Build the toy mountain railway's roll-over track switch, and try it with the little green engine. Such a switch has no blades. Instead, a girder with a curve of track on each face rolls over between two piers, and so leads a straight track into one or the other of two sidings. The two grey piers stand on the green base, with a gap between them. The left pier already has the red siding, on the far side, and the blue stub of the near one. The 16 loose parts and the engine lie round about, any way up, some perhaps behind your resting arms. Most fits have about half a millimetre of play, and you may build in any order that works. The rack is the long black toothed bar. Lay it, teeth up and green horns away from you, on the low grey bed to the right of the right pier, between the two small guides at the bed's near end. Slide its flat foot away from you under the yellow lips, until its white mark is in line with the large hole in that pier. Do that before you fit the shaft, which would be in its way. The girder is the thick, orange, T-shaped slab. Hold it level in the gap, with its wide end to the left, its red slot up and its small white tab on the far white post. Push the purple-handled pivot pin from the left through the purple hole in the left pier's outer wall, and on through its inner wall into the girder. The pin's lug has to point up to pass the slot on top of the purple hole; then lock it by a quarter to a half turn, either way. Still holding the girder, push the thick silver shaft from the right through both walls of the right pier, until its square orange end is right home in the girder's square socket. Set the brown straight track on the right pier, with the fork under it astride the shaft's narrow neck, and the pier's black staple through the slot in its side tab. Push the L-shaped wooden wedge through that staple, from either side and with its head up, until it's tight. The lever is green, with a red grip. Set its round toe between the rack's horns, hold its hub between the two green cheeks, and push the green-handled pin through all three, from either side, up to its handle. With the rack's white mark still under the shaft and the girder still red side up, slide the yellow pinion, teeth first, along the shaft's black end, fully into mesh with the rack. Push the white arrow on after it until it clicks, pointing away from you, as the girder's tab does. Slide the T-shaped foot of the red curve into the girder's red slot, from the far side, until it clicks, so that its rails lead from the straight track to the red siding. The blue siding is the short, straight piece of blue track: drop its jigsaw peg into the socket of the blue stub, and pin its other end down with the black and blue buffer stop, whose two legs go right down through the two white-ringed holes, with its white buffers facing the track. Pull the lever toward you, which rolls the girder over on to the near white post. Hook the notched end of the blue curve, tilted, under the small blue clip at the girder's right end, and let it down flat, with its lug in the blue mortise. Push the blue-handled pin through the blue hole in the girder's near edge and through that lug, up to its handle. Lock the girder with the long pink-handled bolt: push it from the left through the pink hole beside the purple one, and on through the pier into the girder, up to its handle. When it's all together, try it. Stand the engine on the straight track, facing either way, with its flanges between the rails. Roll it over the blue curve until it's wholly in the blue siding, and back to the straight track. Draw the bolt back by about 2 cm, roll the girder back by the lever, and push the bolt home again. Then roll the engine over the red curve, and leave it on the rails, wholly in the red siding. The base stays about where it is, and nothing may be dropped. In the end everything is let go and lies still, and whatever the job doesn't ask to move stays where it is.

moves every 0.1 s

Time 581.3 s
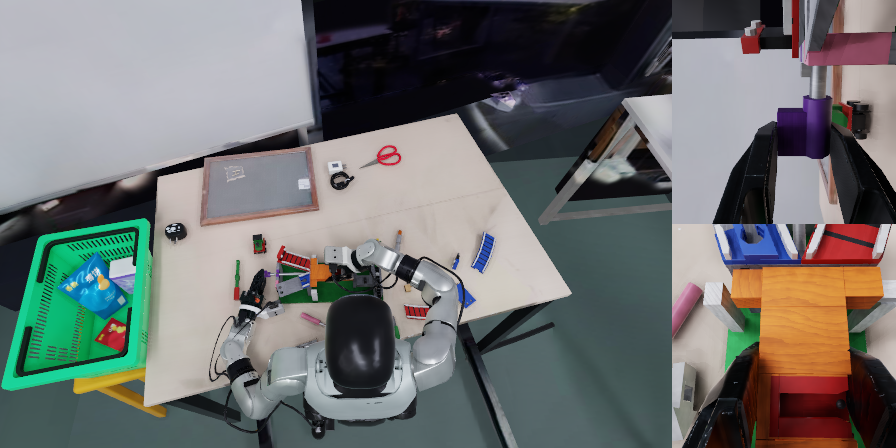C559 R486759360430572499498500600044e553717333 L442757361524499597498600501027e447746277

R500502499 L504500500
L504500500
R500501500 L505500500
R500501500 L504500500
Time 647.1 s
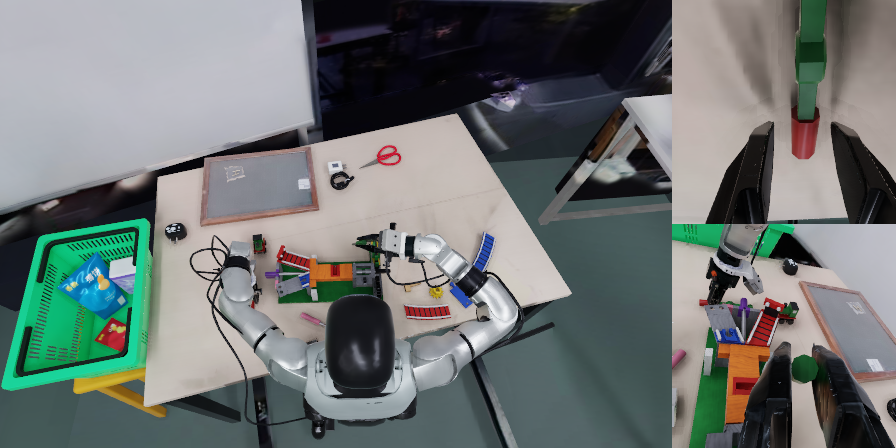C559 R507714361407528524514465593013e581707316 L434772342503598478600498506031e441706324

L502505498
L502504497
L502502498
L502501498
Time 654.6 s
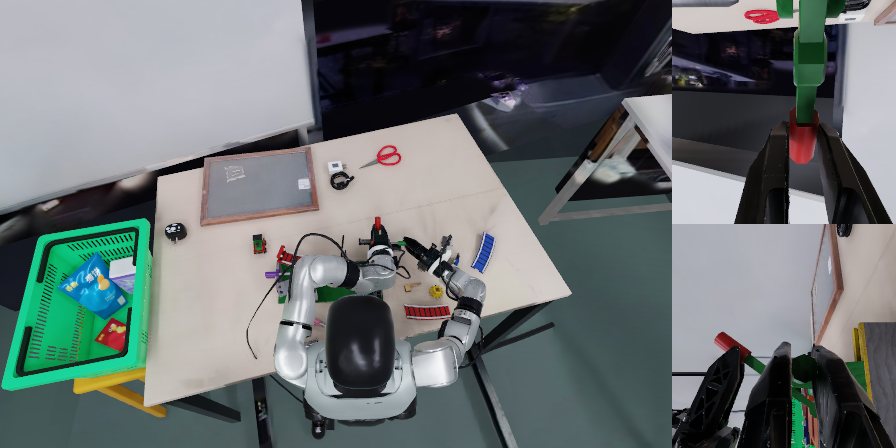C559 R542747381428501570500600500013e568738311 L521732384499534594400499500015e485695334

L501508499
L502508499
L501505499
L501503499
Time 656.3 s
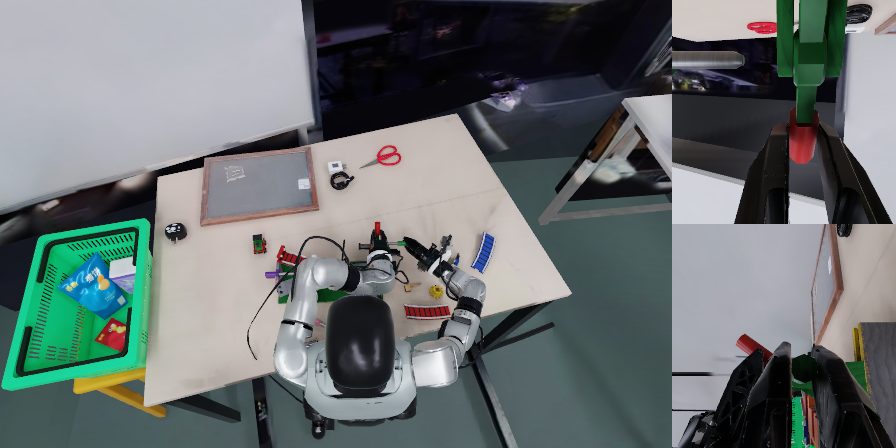C559 R542747381428501570500600500013e568738311 L522738384500534594400499501015e485699335

hold
hold
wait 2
L500500501501500501490
hold
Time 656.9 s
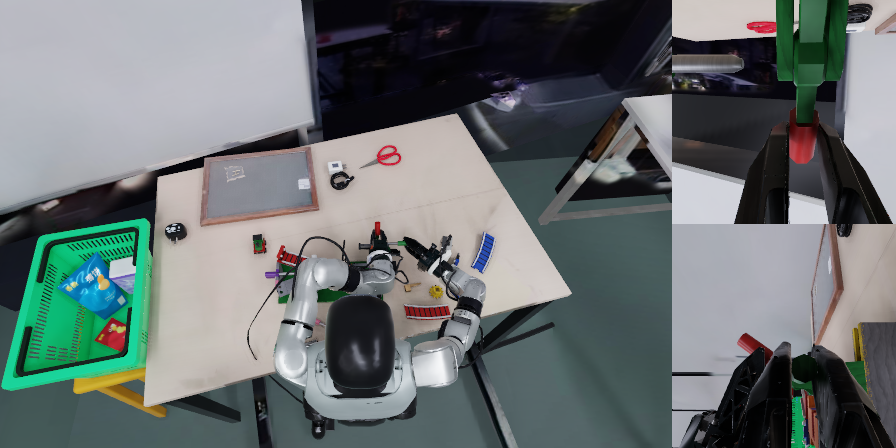C559 R542747381428501570500600500013e568738311 L522738384500533594400499501015e486700335

hold
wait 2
R498501500
R495501499
R492501499
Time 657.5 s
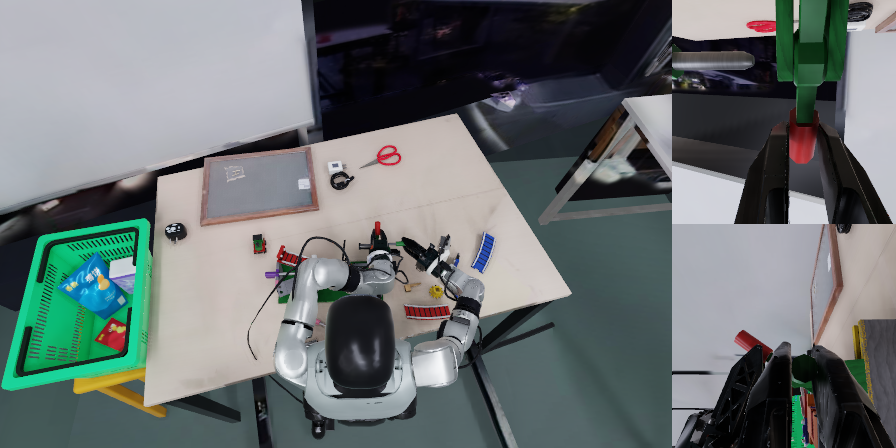C559 R541748381427501569501600499013e567739311 L522738384500533594400498501015e486700335

R493500499
R495499500
R496499500
R495499500
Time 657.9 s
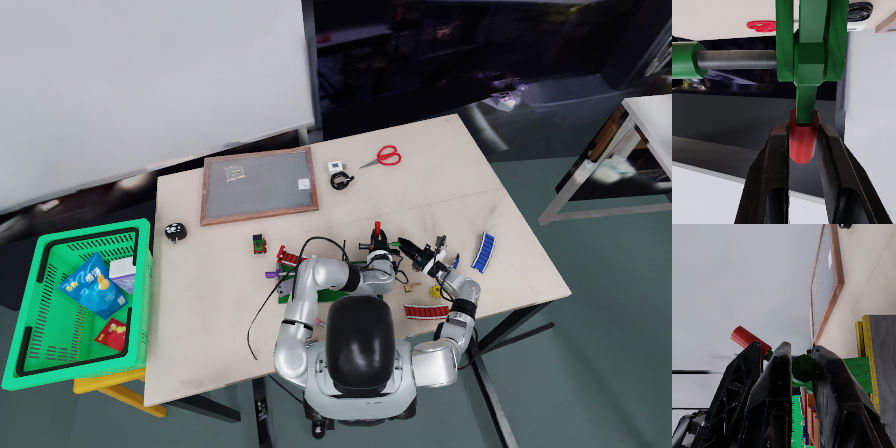C559 R538748381428501569501600499013e565740310 L522738384500533594400498501015e486700335

R495500500
R494499500
R496499499
hold
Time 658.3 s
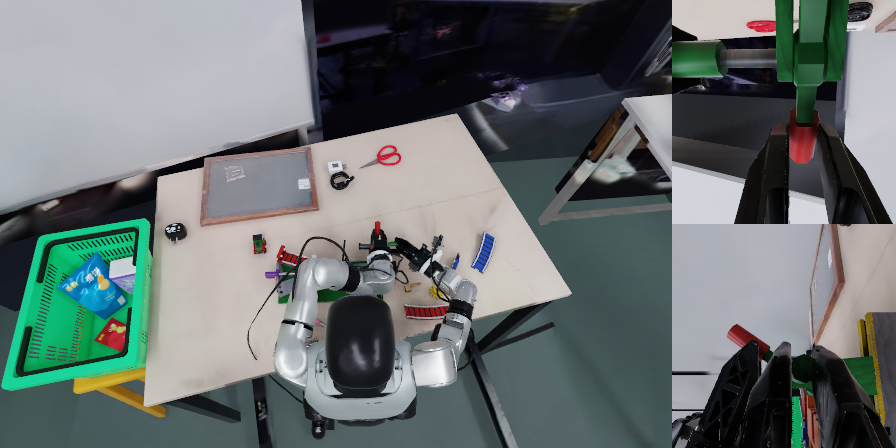C559 R536748381428501569501600499013e564742310 L522738384500533594400498501015e486700335

hold
hold
hold
hold
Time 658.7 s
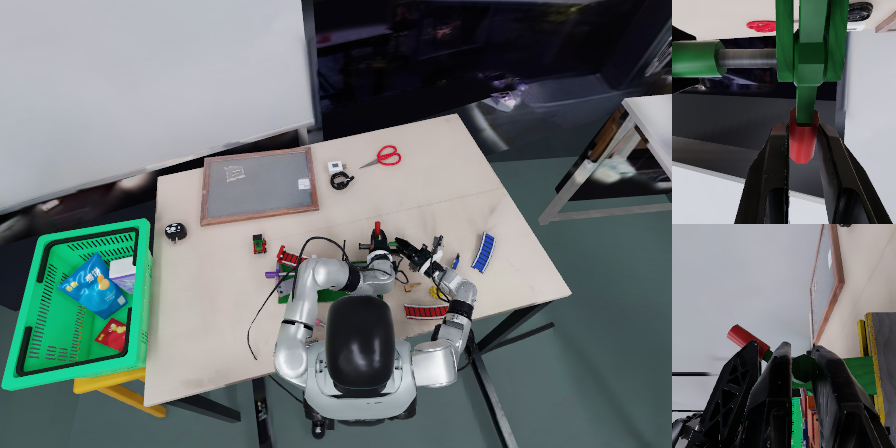C559 R536748381428501570501600499013e564742309 L522738384500533594400498501015e486700335

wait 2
R499500500 L500499500
R498500500501499499490 L500498501
R497500500
R496500499 L500499502
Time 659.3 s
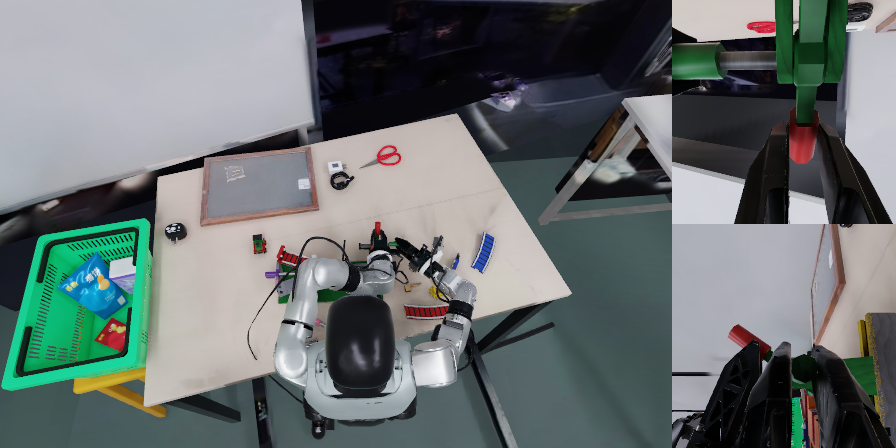C559 R536748381428501570501600500013e564742309 L522738384500533594400498501015e486700335

R496500500 L500500502
R495500500 L500501501
R495501499 L500501499
R494500499
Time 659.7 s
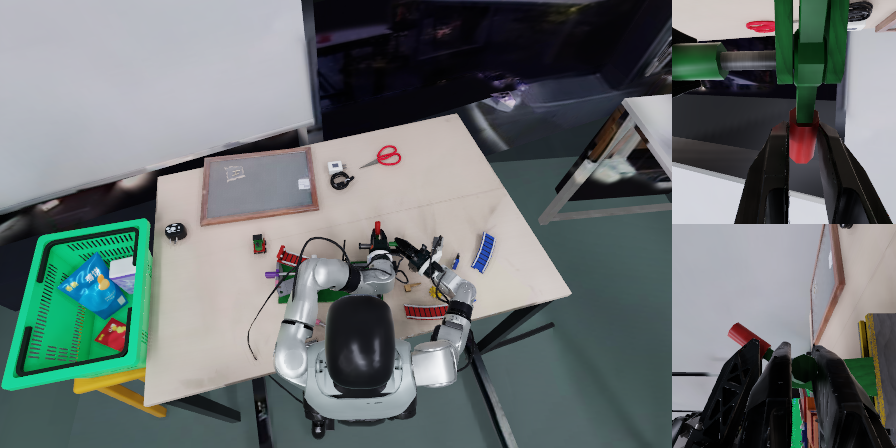C559 R536748381429501570501600500013e563742309 L522738384500533594400498501015e486700335

R494500499 L500499498
R493500499 L500499498
R496500500e493502503 L500498499
R497500500e494501503 L500498500
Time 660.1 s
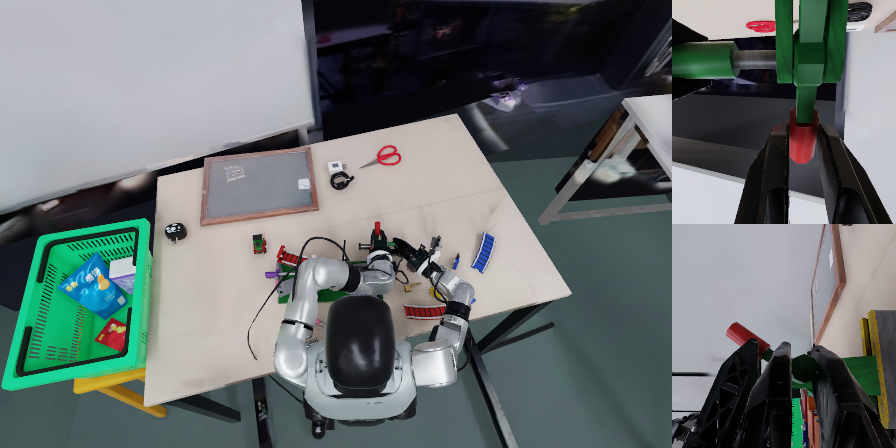C559 R535748381428501570501600500013e562743309 L522738384500533594400498500015e486700335

R498500500
R498500500 L500500501
R498500500
R498500500
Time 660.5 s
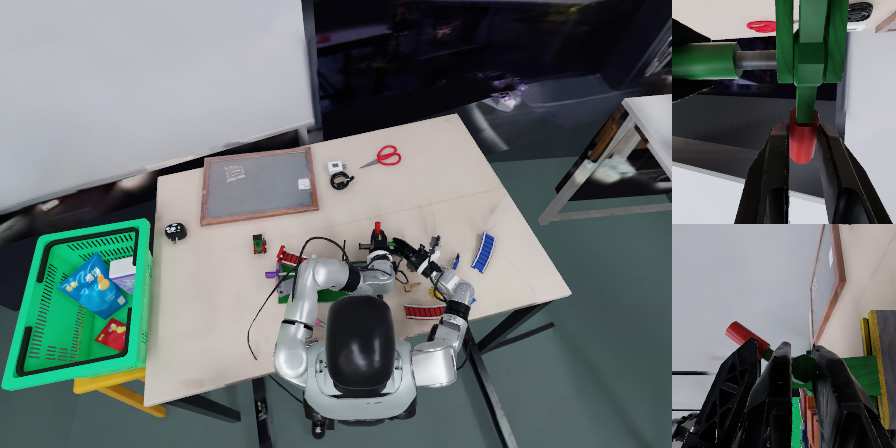C559 R535748381428501570502600500013e562743309 L522738384500533594400498501015e486700335

hold
hold
hold
L500499500500499499517
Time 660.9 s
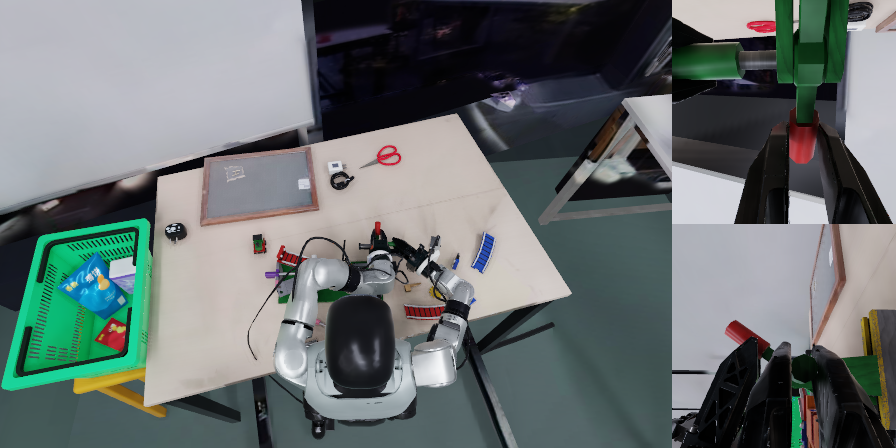C559 R534748381428501569502600500013e561743310 L522738384500533594400498501015e486700335

L500500500500499499517
L499500500500499499513
hold
hold
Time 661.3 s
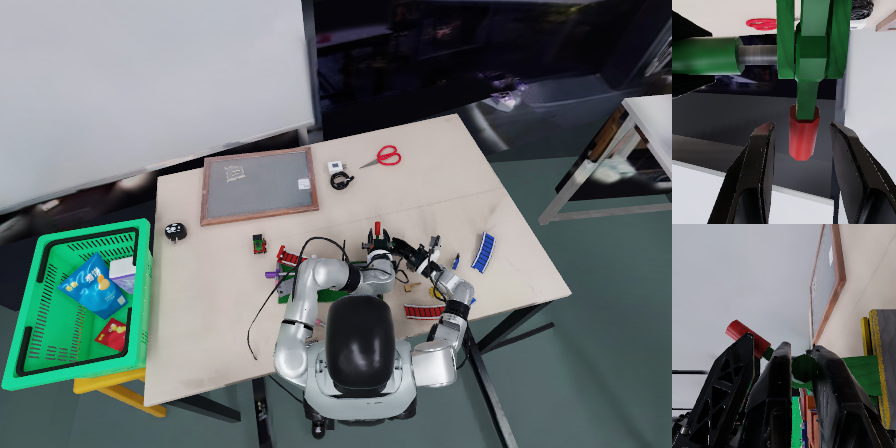C559 R534748381428501569502600500013e561743310 L522738384500533595400499500030e486700335

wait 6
R498500499
R496500499
R494500499
R493500499
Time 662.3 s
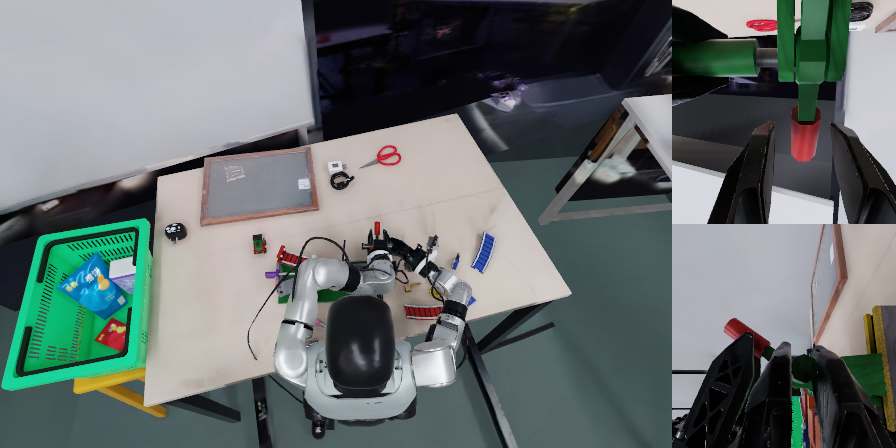C559 R532748381428501569501600500013e560743310 L522738384500533594400499500030e486700335

R494500499
R495500499
R495500499
R497500499
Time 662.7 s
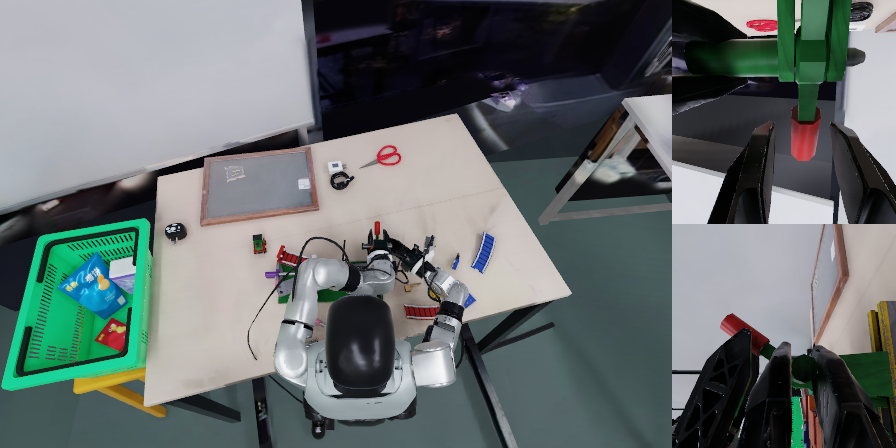C559 R531748381428501569501600500013e559744309 L522738384500533594400499500030e486700335

hold
hold
hold
hold
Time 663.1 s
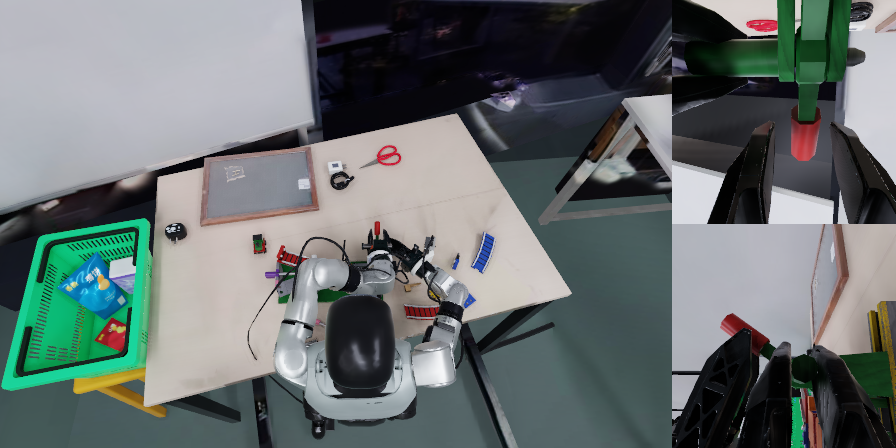C559 R531748381428501569501600500013e559744309 L522738384500533594400499500030e486700335

hold
R500500500
R500500500500500500515
R500500500500500500515
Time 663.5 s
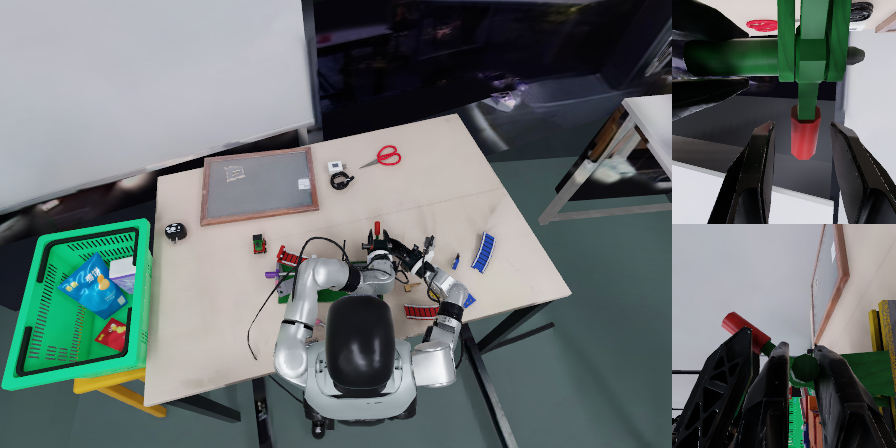C559 R530747381427501569501600500021e558744309 L522738384500533594400499500030e486700335

R500500500500500500511
R504501502
R504501502
R503501502
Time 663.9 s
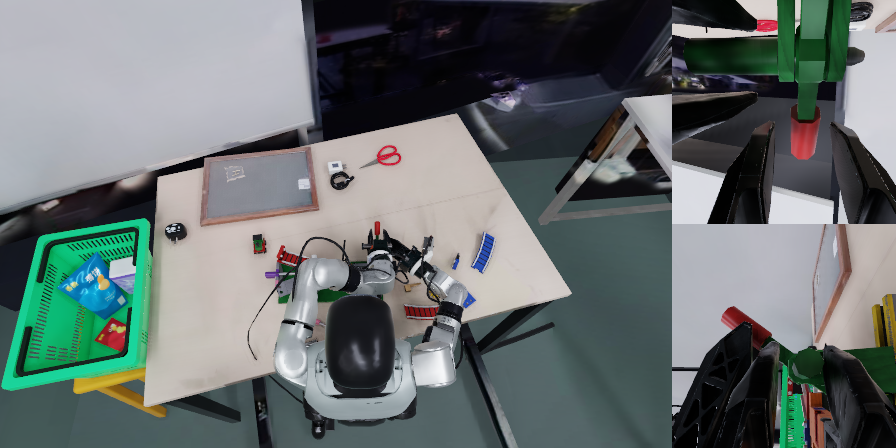C559 R530747381427500568501600500027e558745309 L522738384500533594400499500030e486700335

R503501502
R502501501
R501502500
R500502500
R500502500
R500502500
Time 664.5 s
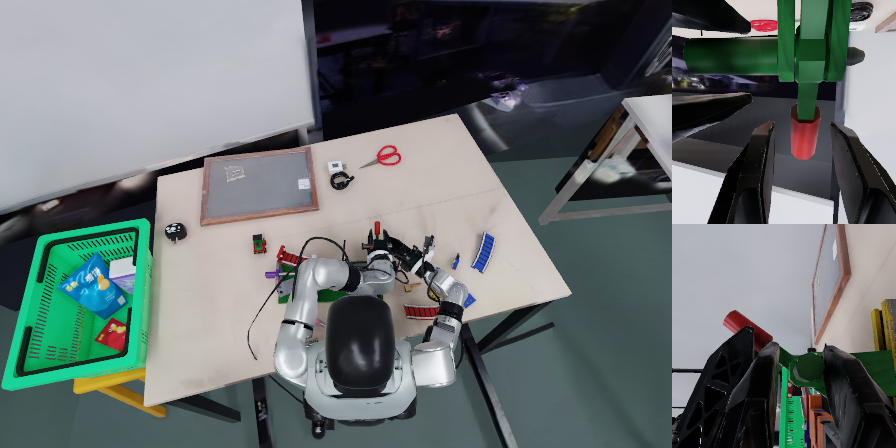C559 R530747381427501569501600500027e559744309 L522738384500533594400499500030e486700335

hold
hold
hold
R507500493
R513500486
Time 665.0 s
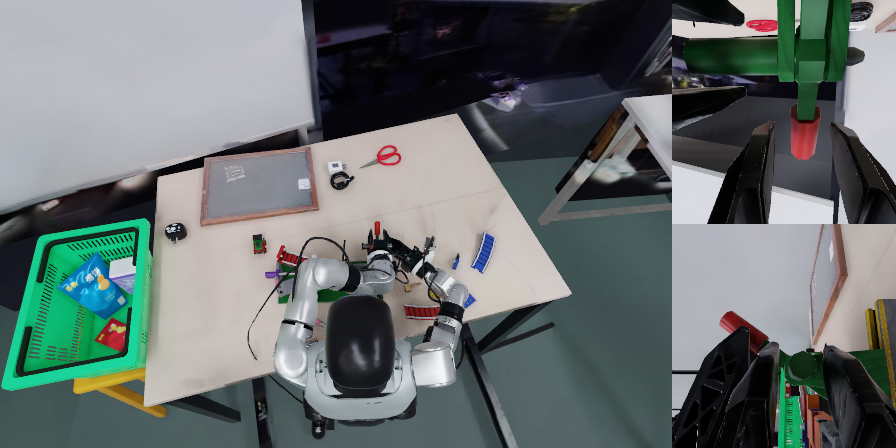C559 R532748380428502569502600499027e559744308 L522738384500533594400499500030e486700335

R517496483502499497500 L500497491
R516491486506498494500 L500494482
R517487487509497488500 L496492475494500499500
R518486487512497483500 L491492472489500498500
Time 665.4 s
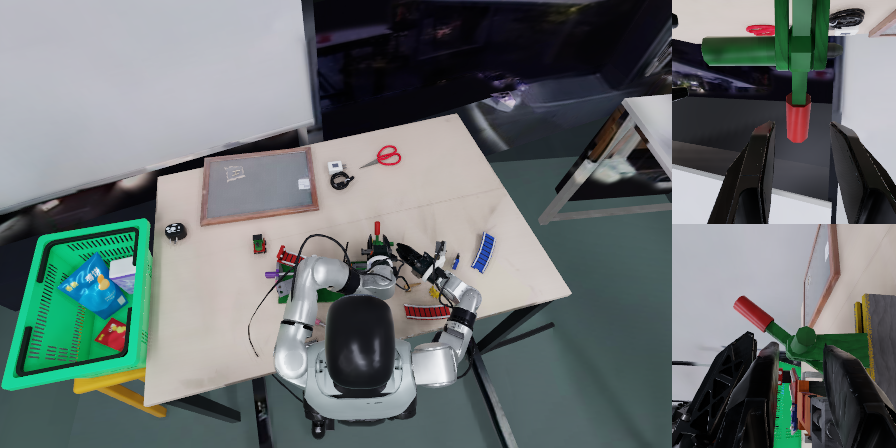C559 R538746375427505568511599505027e565743305 L520736378499537593400499499030e484696334

R522482486515495475500 L481499466478498496500
R525480485516493469500 L476505460469497495500e468474498
R528479483515491465500 L473509456464497494500e460476496
R527480482513490464500 L473513452461499494500
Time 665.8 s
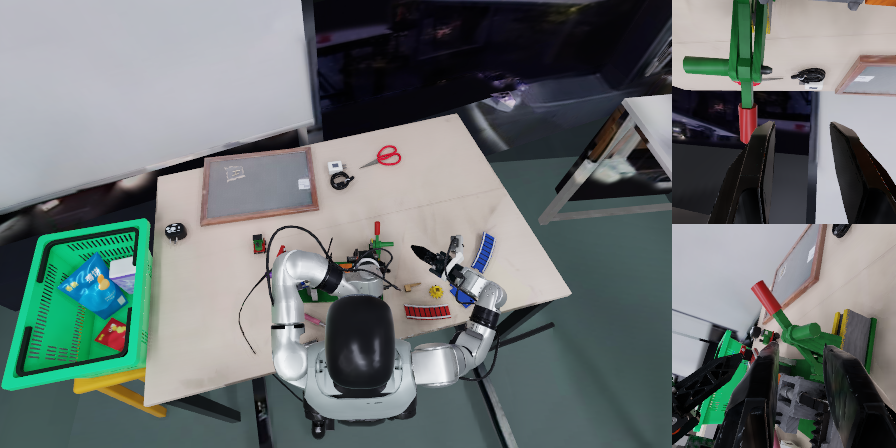C559 R546739371426518565541588523027e574738303 L511736369497562579400504493030e474689334

R526482483510491467500e534462488 L472517451460499494500
R524484484508492470500e530460487 L474518450460499494500
R518486489506494477500 L475519449460499493489
R512487492505495484500 L474519450460499493489
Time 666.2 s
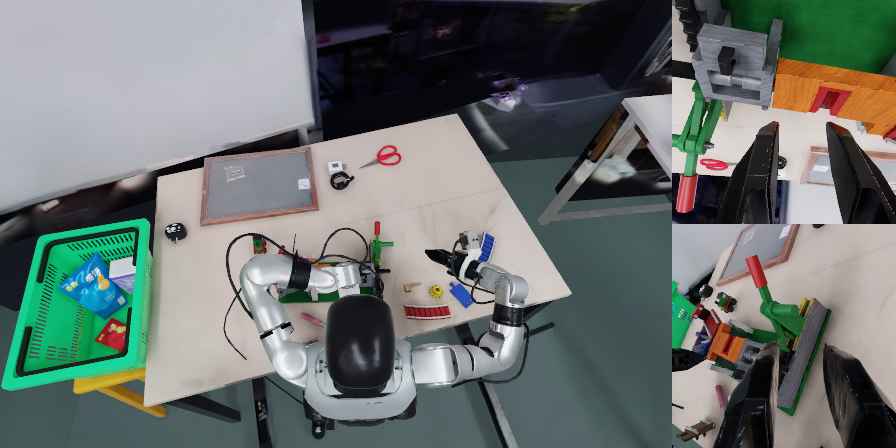C559 R555733365430541559569562538027e585724300 L497743352499594535402506482023e455689330

R509493497502498491500 L474521451460499492494
R506496499501500496500 L474522452461499492500
R503498500 L474523453461499492500
R504498500e504492494 L473523453461499492500
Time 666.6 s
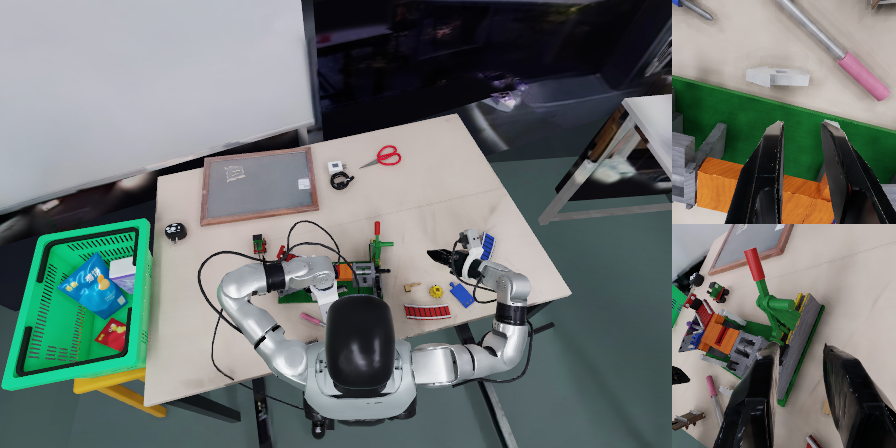C559 R556733364432544558571558540027e586721299 L486752336507599488403504475020e443695325

R504497500e504492494 L475523457464498493500
R503496501 L477521462468498493500
R502497502 L483517471476499494500
R503498501 L487513478482499495500
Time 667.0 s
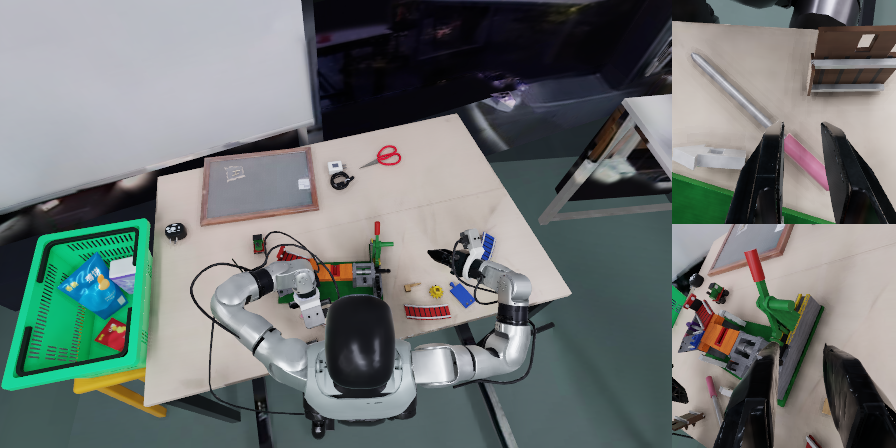C559 R556732364432544558571558540027e587720298 L479760325514589457404500471020e438702321

R503499501 L494506487490500497500
L498501493495500498500
L501498496
L501498497
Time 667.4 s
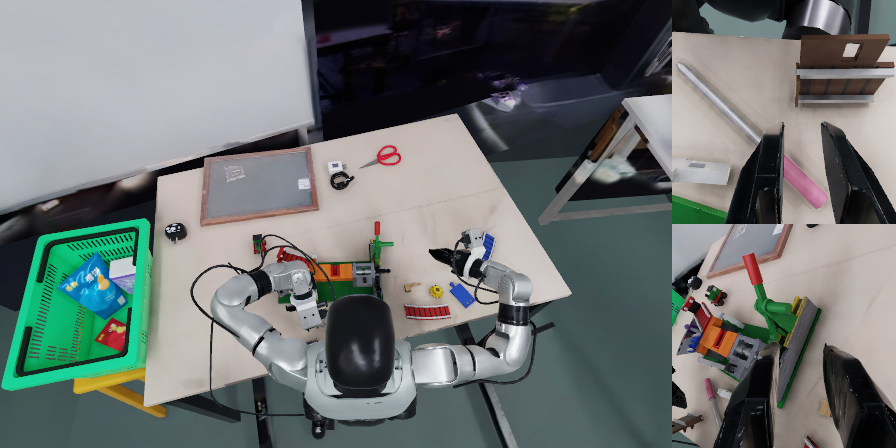C559 R557732365432544559572557539027e587719298 L477762323515586451405500470020e438703321

L501498497
L501498497
L501499497
hold
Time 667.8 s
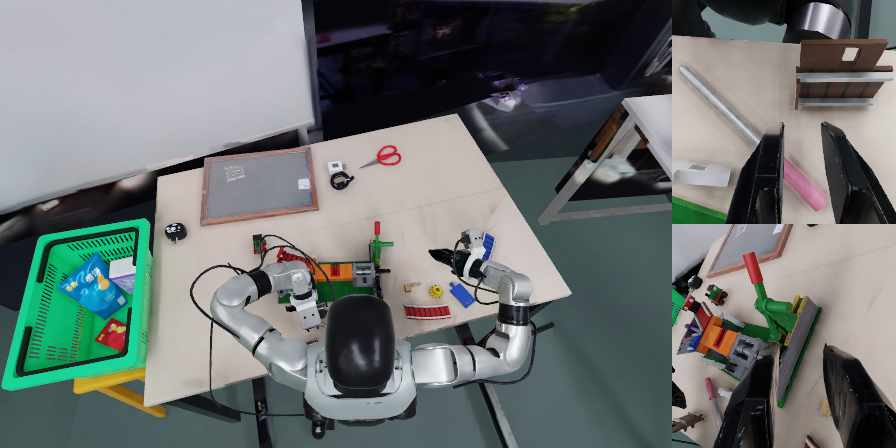C559 R557732364432544559572558539027e587719298 L477762322516585450405500470020e438703321

hold
hold
L502507496
L503513493
L503515493
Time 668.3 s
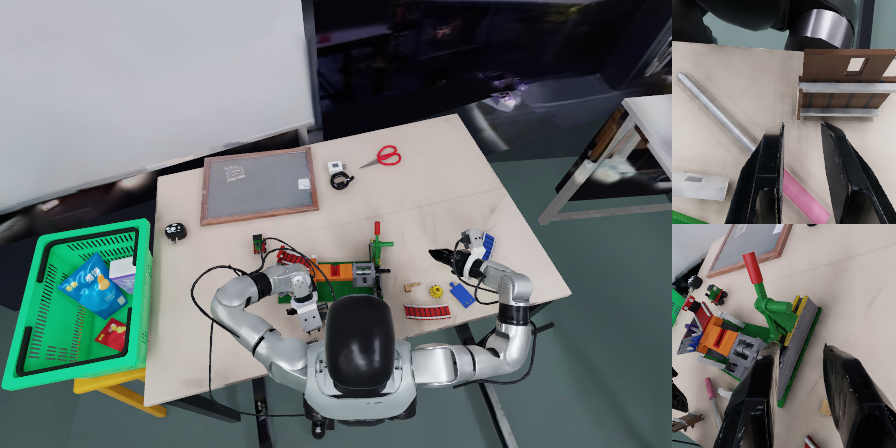C559 R557732364432544559572558539027e587719298 L478763321518584449405500468020e438704321

L502513494500501501500
L502511495
L501510496
L500509497
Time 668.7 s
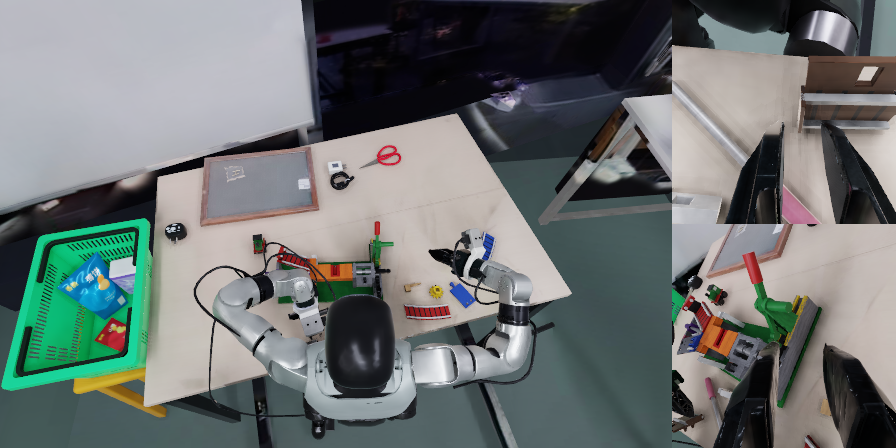C559 R557732364432544559572558539027e587719298 L479767319517584448405500468020e438707321

L501509496
L501509496
L501506497
L500505498
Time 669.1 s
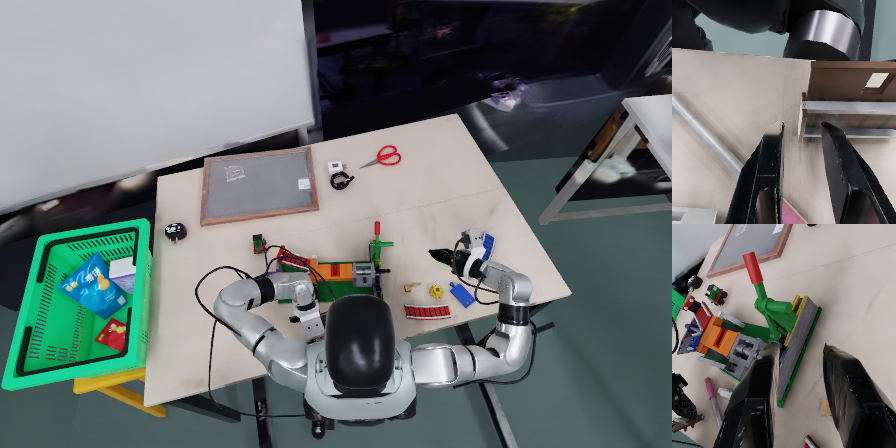C559 R557732364432544559572558539027e587719298 L479769317517584448405500468020e438708322

L500505498
L500504499
L500502499
hold
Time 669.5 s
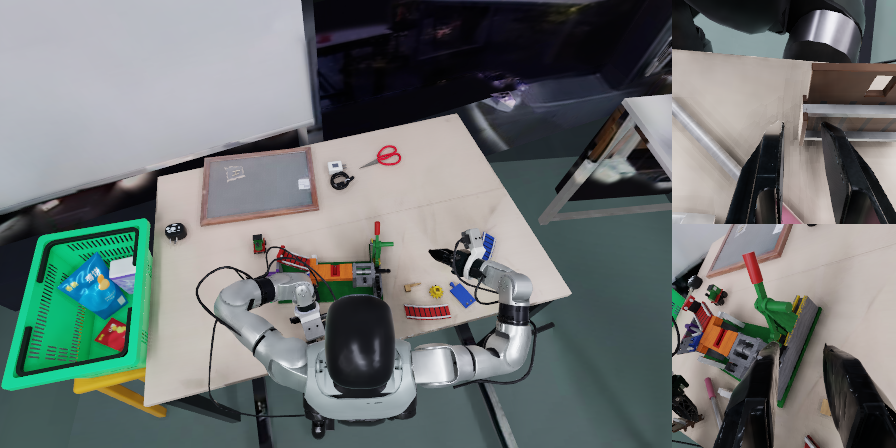C559 R557732364432544559572558539027e587719298 L479770317517584448405500468020e439708322

hold
L499502500501502500481
L499501500501501500481
L500501500501501500493
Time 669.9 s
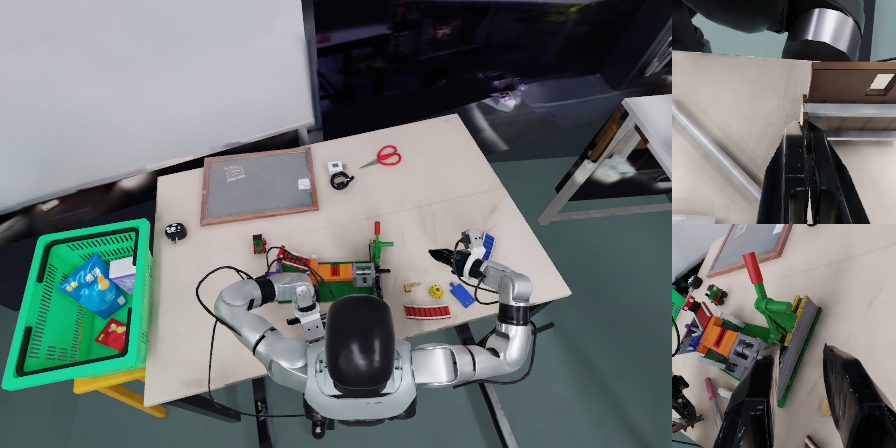C559 R557732364432544559572558539027e587719298 L479770317517584448405500469002e439708322

hold
hold
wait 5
L500500500500500500518
L500500500500500500518
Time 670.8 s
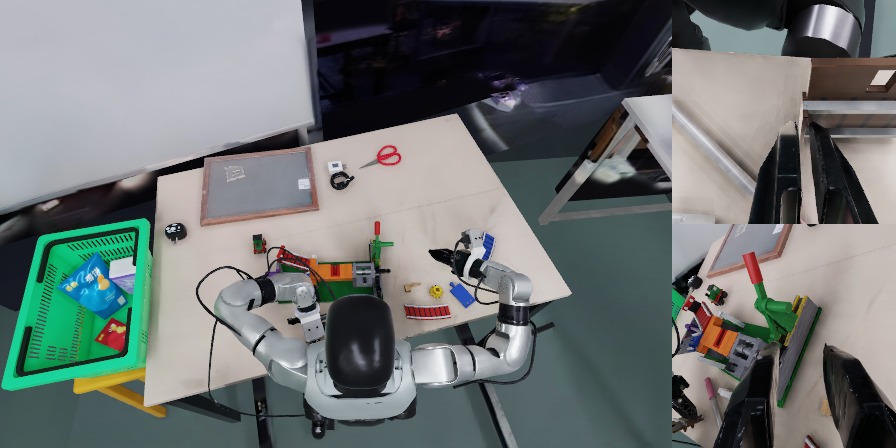C559 R557732364432544559572558539027e587719298 L479771317516585449405500470007e439708322

L500499499499500500512
hold
hold
hold
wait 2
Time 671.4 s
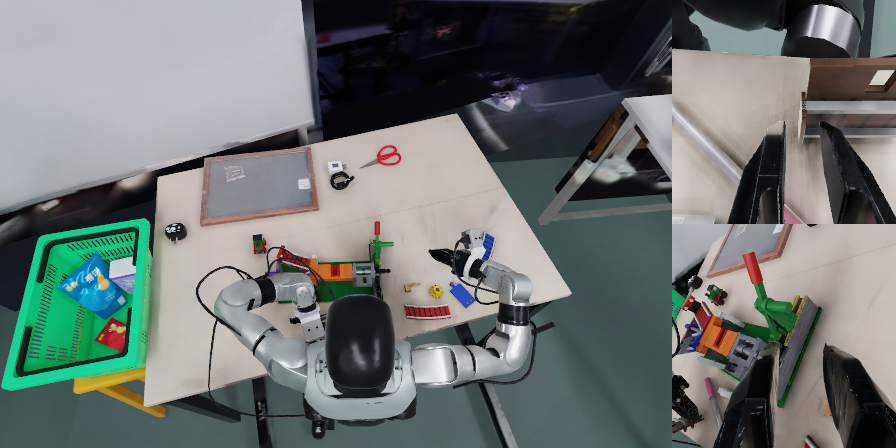C559 R557732364432544559572558539027e587719298 L479771317516585449405500470019e439708322

hold
hold
hold
L499492505
L497484510
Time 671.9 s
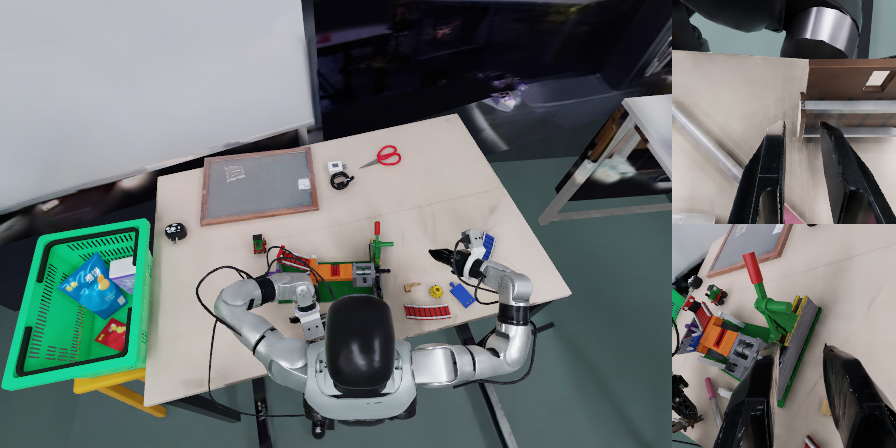C559 R557732364432544559572558539027e587719298 L479770317516584448405499470019e439708322

L496475515
L495470517
L497475514
L498481510
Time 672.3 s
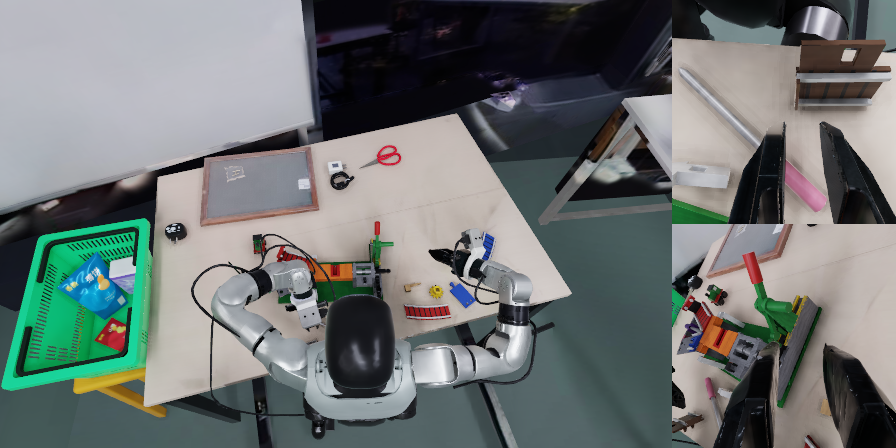C559 R557732364432544559572558539027e587719298 L477761322515584448404499471019e438703321

L500496503
L502508498
L502510498
L500507500
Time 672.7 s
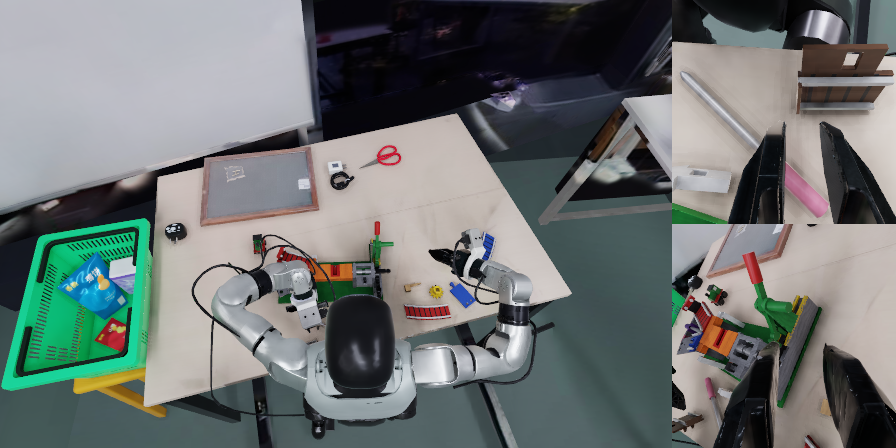C559 R557732364432544559572558539027e587719298 L477762322516584448405500470019e438704321

L499502502
L499501501
L499501501
L499501501
L499501502
hold
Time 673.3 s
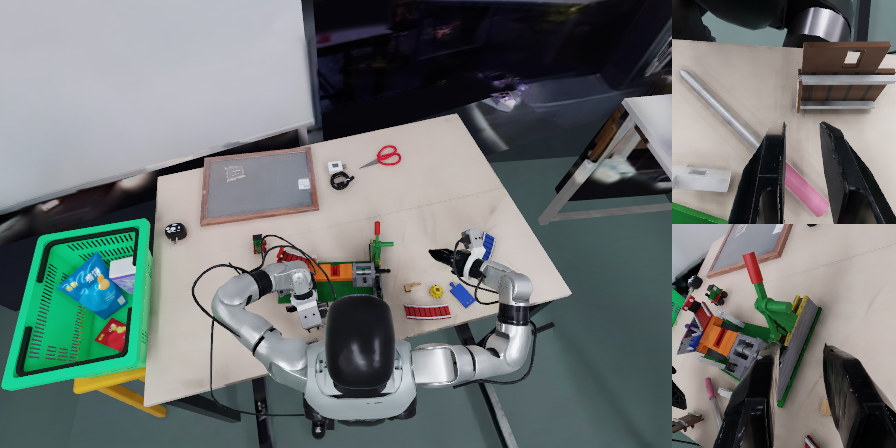C559 R557732364432544559572558539027e587719298 L477762322516584448405500470019e438704321

hold
hold
L501507496
L503512493
L503513492
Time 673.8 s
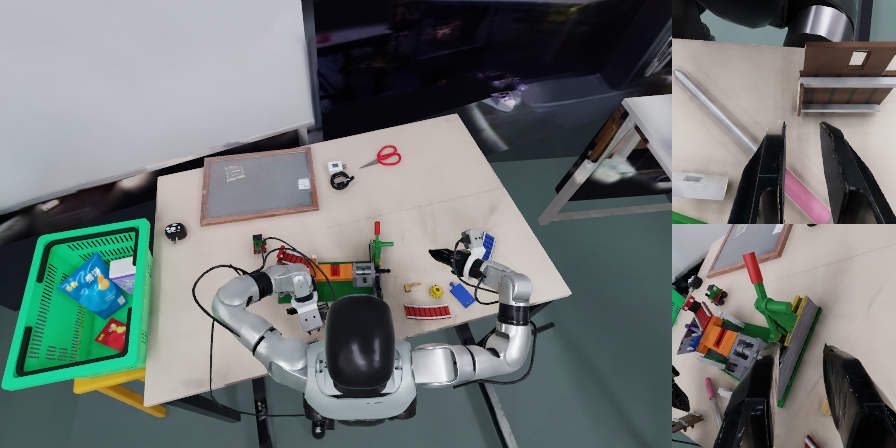C559 R557732364432544559572558539027e587719298 L478764321516584449405500469019e438705321

L502512493
L501510493
L501509494
L501508494
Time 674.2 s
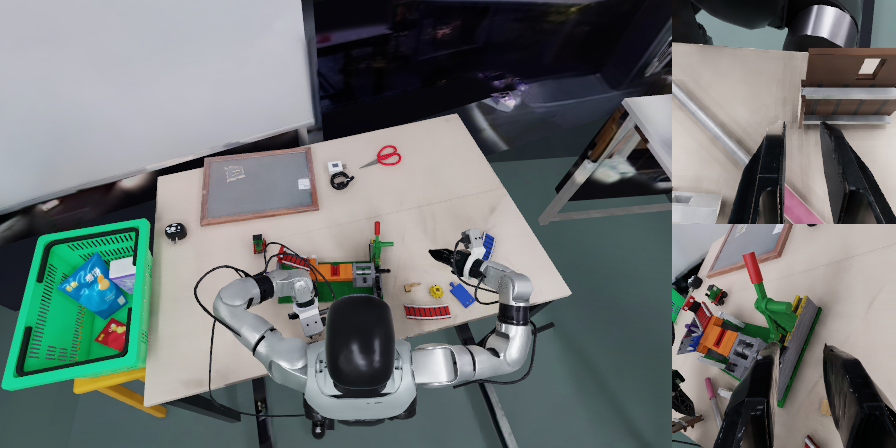C559 R557732364432544559572558539027e587719298 L478768319516584449405500469019e438707322

L501508495
L501507494
L501506495
L501504495
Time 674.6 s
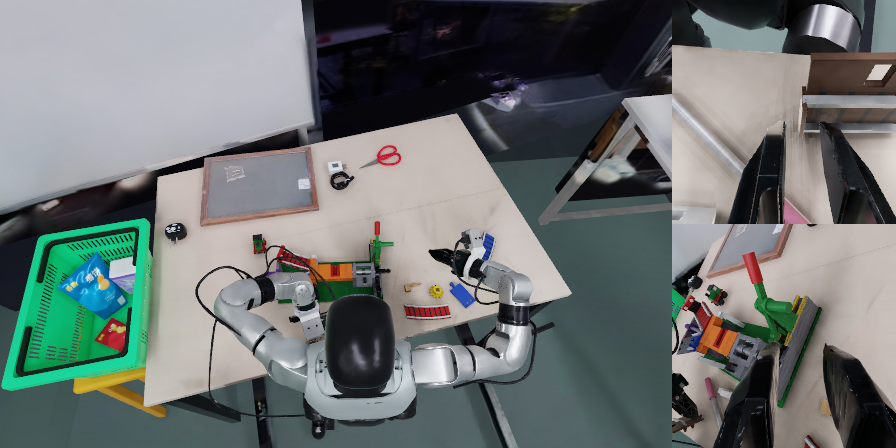C559 R557732364432544559572558539027e587719298 L479770318516584449405500469019e439708322

L501503496
L501501497
L500501498
L500500498
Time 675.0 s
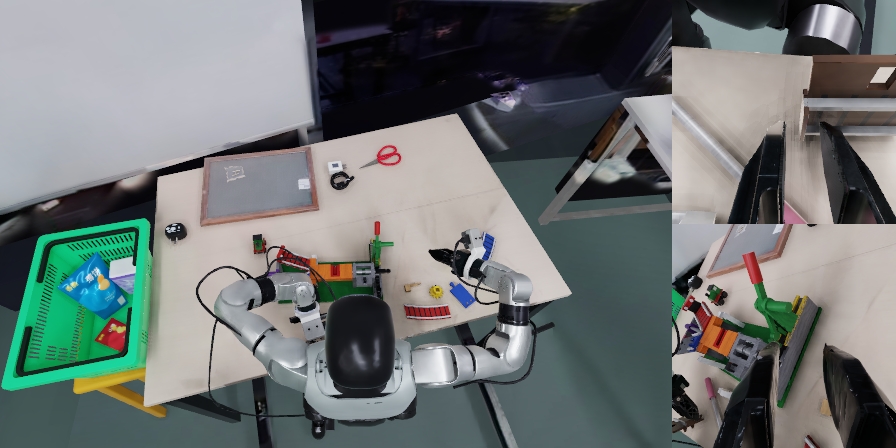C559 R557732364432544559572558539027e587719298 L479770318516585449405500469019e439708322

L500500498500501500482
L500500498500500500482
L500500499500500500494
hold
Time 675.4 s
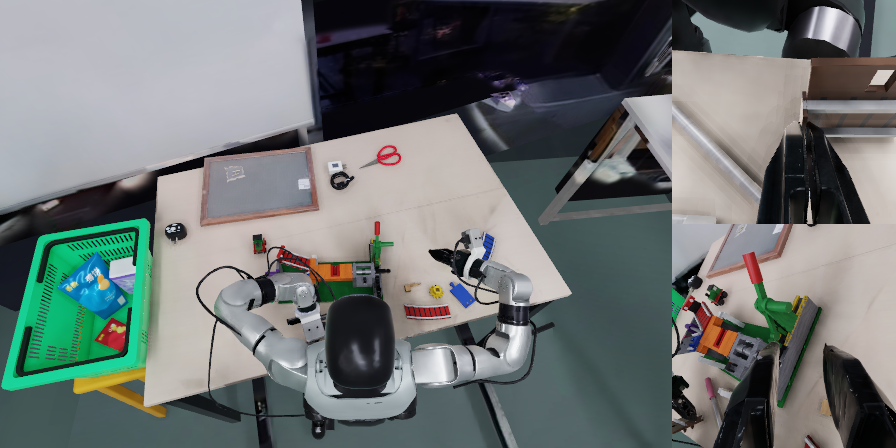C559 R557732364432544559572558539027e587719298 L479770317516584449405500470002e439708322

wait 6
L500500500500500500518
L500500500500500500518
L500500500500500500512
hold
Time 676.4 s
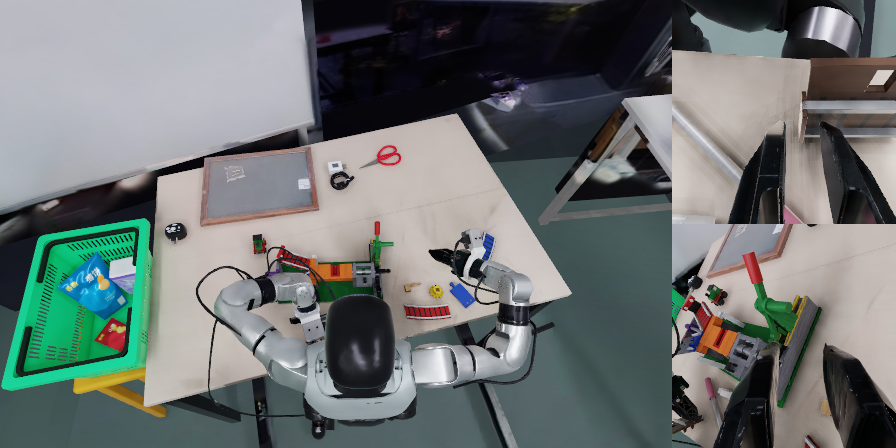C559 R557732364432544559572558539027e587719298 L479770317516584449405500470018e439708322

hold
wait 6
L499494504
L497488508
L496483510
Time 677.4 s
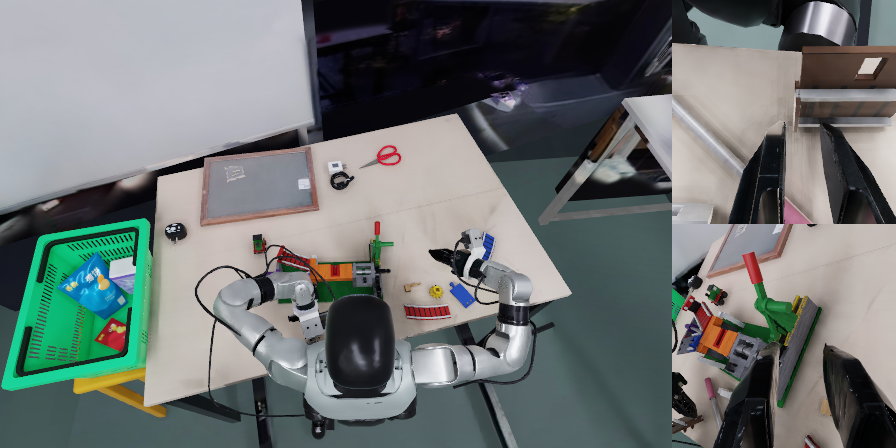C559 R557732364432544559572558539027e587719298 L478769319515585449405499470018e438707321

L497481508
L491484503
L485486499
L484490496499500498540
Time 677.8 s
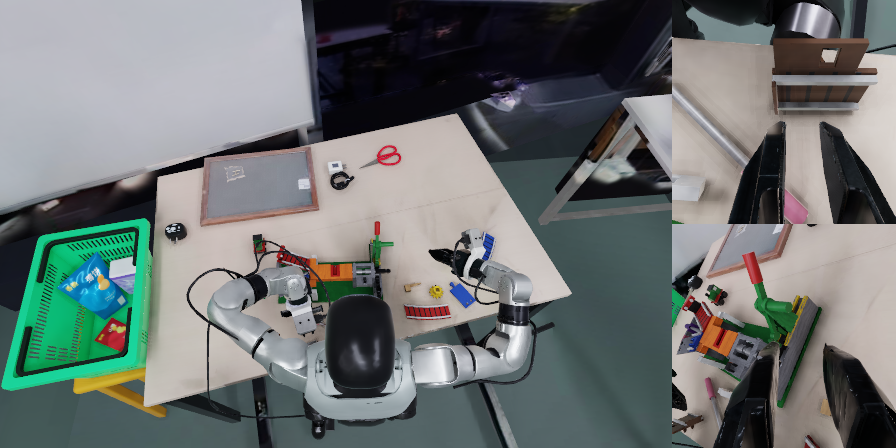C559 R557732364432544559572558539027e587719298 L474764320515585449405499469018e436704319

L486492495499501498540
L493495497499501498540
L498497498499500499528
L501498499499500499516
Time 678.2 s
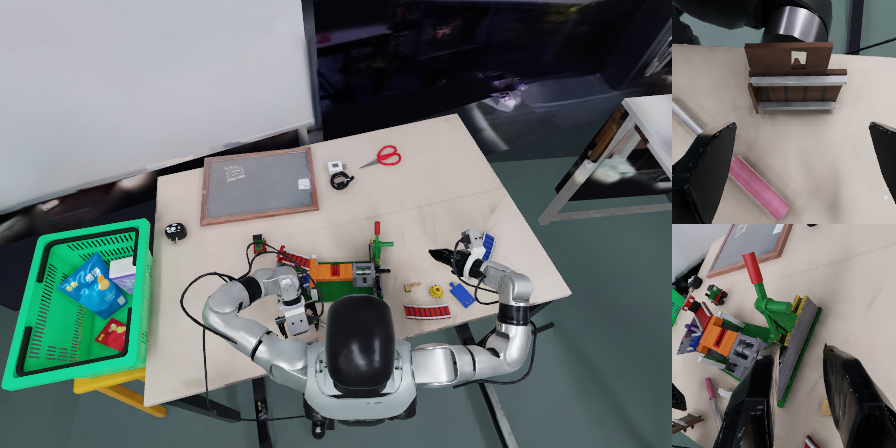C559 R557732364432544559572558539027e587719298 L470763319516585449404500471077e434703316

L502498499499499499505
L502499500
hold
hold
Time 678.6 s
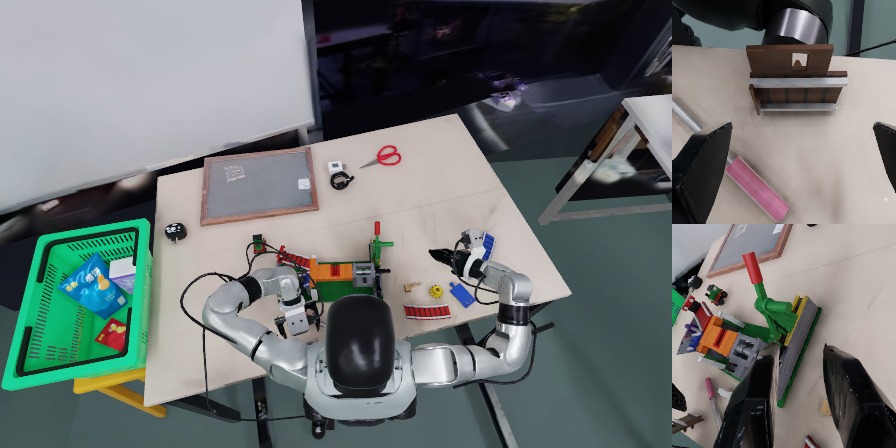C559 R557732364432544559572558539027e587719298 L470762319516584449405500470079e434703316

hold
hold
hold
L502506496
L503512492
